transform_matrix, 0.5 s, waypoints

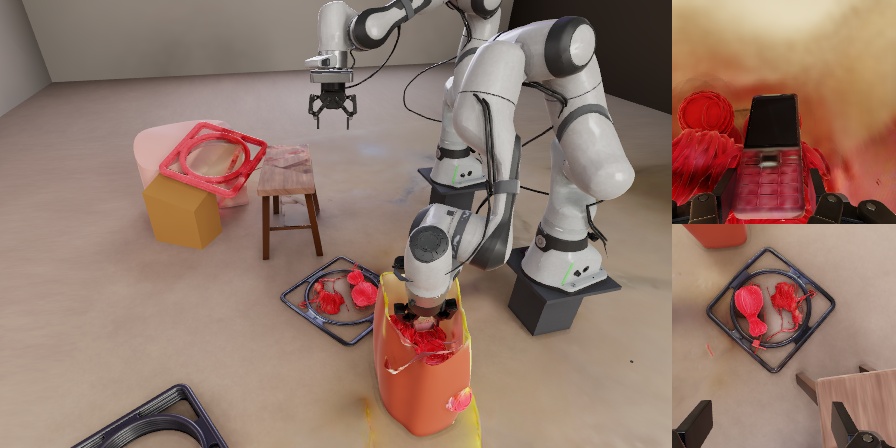R 521 -151 511, 7 25 -97, 97 -26 0, 88. L 422 409 207, -23 -30 -93, -95 27 15, 56. Camera 792 1033 935, -19 -82 -54, -97 23 0
right matrix: 0.248 0.967 0.065 0.521 0.933 -0.257 0.253 -0.151 0.261 -0.002 -0.965 0.511; gripper: 0.088
left matrix: -0.206 -0.951 -0.232 0.422 -0.914 0.271 -0.301 0.409 0.349 0.151 -0.925 0.207; gripper: 0.056

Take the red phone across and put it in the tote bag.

right matrix: 0.249 0.966 0.065 0.521 0.933 -0.257 0.253 -0.152 0.261 -0.002 -0.965 0.511
left matrix: -0.219 -0.951 -0.221 0.422 -0.923 0.275 -0.270 0.412 0.317 0.145 -0.937 0.202; gripper: 0.062
